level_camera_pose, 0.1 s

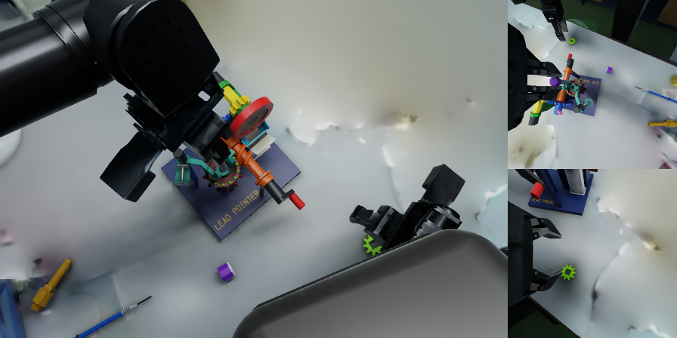R 225 807 89, -14 98 17, 78 21 -59, 68. L -62 622 188, 15 99 -5, -76 15 64, 19. Camera 907, 0 97 25, 100 0 0
R556702272486598517578521441068 L484656297515599495424515564019

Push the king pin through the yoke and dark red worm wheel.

R559706270492599511576513437069 L485657298507600498427507568000
